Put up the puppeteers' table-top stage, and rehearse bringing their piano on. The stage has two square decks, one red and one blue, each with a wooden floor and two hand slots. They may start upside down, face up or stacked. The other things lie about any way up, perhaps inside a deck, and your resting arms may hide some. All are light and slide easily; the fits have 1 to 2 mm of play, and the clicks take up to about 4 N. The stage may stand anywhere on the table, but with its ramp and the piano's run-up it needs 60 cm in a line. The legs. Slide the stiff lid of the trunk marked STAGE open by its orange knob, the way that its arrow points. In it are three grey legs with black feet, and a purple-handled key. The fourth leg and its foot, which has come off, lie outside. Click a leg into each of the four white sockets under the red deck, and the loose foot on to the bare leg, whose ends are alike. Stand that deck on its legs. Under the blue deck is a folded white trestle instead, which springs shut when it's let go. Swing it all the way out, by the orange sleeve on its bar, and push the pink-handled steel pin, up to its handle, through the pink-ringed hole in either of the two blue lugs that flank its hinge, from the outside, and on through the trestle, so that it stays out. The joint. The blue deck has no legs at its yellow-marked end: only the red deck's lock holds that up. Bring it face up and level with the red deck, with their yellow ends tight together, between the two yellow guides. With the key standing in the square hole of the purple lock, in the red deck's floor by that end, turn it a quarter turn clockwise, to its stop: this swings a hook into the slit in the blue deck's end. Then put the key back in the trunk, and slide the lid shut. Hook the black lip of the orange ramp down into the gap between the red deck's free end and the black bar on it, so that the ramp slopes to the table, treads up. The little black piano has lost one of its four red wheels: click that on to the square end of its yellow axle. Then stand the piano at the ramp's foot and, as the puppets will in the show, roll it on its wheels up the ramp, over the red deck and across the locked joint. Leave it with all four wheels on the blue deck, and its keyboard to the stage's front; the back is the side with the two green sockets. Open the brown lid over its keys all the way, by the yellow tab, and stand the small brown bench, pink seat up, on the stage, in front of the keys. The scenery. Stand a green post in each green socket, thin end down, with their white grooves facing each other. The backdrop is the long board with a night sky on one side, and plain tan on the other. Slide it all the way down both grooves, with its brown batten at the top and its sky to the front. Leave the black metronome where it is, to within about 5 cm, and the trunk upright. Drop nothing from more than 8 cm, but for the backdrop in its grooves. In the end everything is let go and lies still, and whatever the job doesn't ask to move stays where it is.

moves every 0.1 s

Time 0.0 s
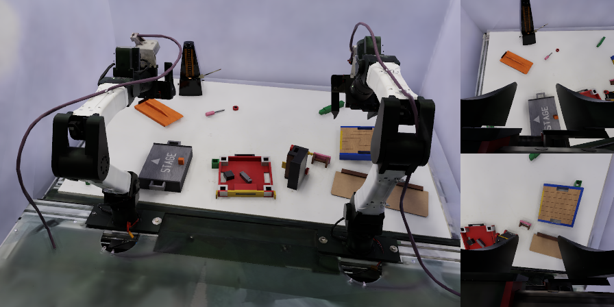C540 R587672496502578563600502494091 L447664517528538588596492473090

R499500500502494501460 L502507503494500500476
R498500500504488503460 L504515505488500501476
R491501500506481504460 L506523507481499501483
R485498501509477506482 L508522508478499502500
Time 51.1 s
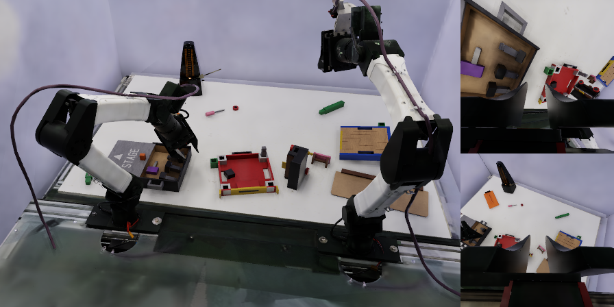C540 R564634502472538588595501530034 L469702488524584548583457535040

L494476510492476492500
L495476511492476492500
L496477512492476492500
L496479512492476492500
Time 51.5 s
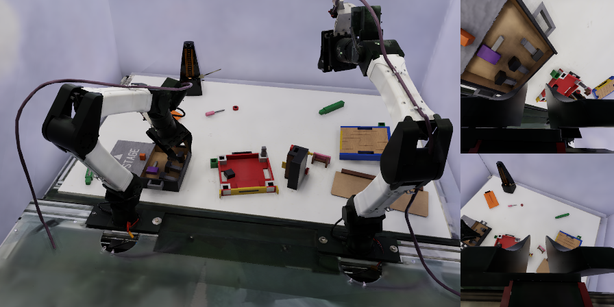C540 R564634502472538588595501530034 L463702486511593535572468561040

L496480511492476492500
L497481511492476492500
L499482511492476492500
L500483511492476492500
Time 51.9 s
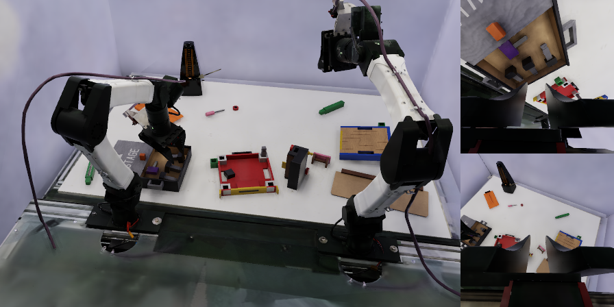C540 R564634502472538588595501530034 L458703485502598521557482580040

L501485511492476492500
L502485511492476492500
L503486511492476493500
L503487512493476493500
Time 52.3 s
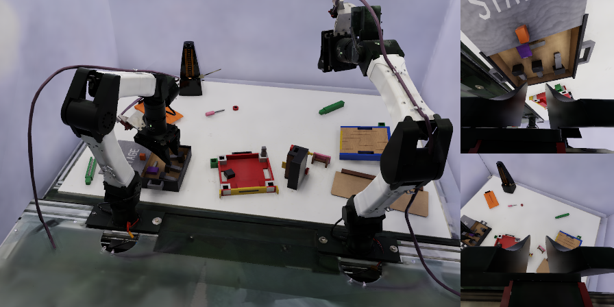C540 R564634502472538588595501530034 L454704484497600505539497592040

L503488512493475493500
L502493512497480493500
L502496513501486493500
L503498514505491493500
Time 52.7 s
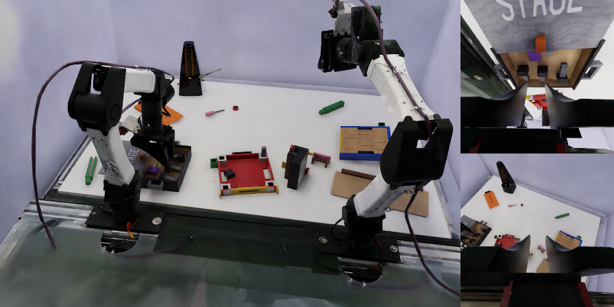C540 R564634502472538588595501530034 L451705483496600494523507597040

L504500513506494493500
L505502513506495494500
L506501516507496493500
L506500518508497493500
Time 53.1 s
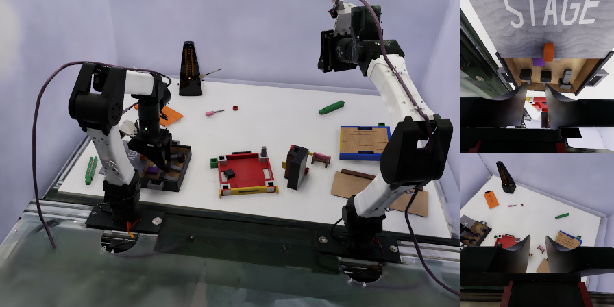C540 R564634502472538588595501530034 L449708481496599491520510597040

L506501518508497493500
L506501518509497494500
L508498518509498494500
L509496519509499494500
